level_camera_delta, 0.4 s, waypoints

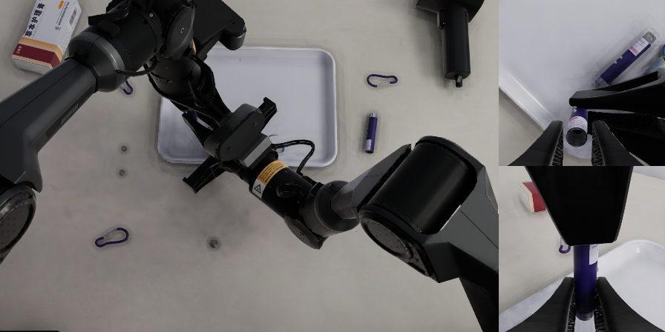R -63 800 349, -72 23 66, 68 0 74, 12. L -68 743 356, 9 99 9, 71 0 -71, 17. Camera 856, 1 94 33, 100 -1 0

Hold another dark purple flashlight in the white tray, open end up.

R500500500500500500495 L494495496500500500498
